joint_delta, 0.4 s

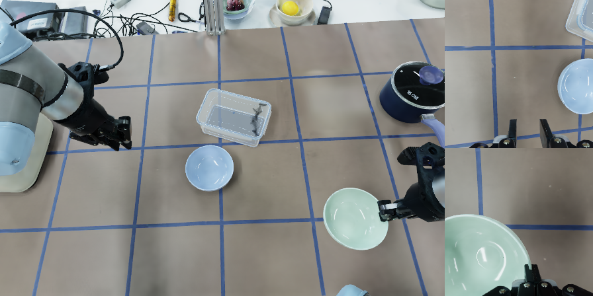R joints 55 -120 140 -106 -82 -35, 287 -365 152, 0 16 -99, 0 -99 -16, 2. L joints -88 -87 -112 -70 79 3, 454 210 223, 0 -19 -98, 1 -98 19, 26. Camera 165 -38 793, 43 3 -90, -3 -100 -5

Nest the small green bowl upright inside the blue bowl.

R762713353395505765498
